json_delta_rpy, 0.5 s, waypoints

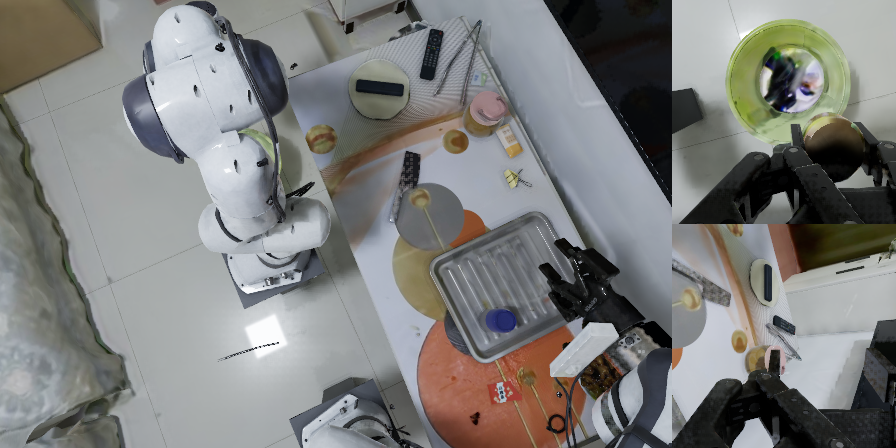R 446 -33 420, -1 89 -45, 26 44 86, 65. L -3 686 70, -17 -4 -98, 24 97 -8, 40. Camera 53 30 1194, 9 19 -98, 91 -42 0

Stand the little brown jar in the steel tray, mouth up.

{"right": {"position": {"x": -0.3, "y": 0.4, "z": -0.2}, "grip": 0.73}, "left": {"position": {"x": 151.2, "y": -98.3, "z": -6.1}, "rotation": {"roll": -19.5, "pitch": -6.9, "yaw": 1.8}, "grip": 0.01}}
